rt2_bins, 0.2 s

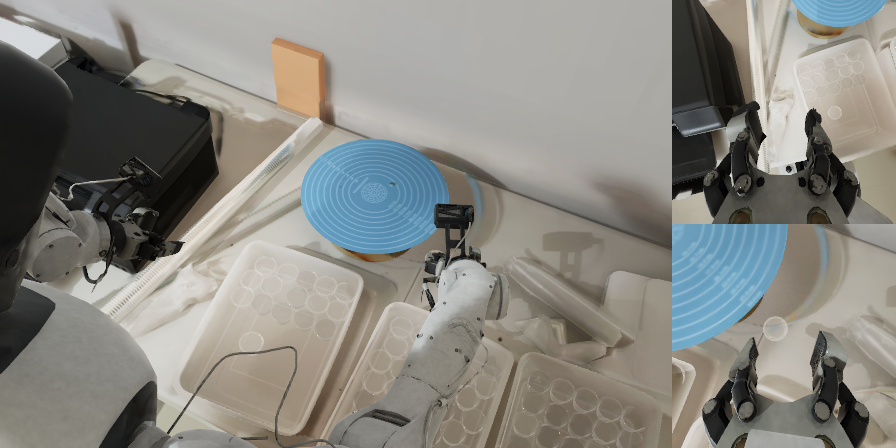R 640 -327 77, 69 28 -67, 38 -93 0, 75. L 376 120 230, 68 -19 -71, -27 -96 0, 57. Camera -66 -405 1108, 54 25 -81, 41 -91 0

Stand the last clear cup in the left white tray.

0 128 128 128 128 128 128 98 130 136 133 128 128 128 132
